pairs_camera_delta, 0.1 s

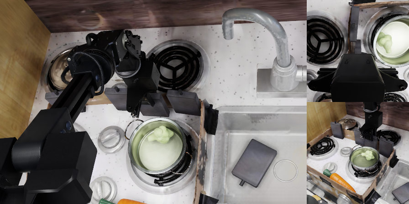R -15 -11 740, 26 43 87, -17 90 -40, 11. Camera 705, -26 -42 -87

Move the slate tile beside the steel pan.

position x=+4 y=-5 z=+1 rotation rx=+0.8 ry=+0.2 rz=-0.6 grip=-11
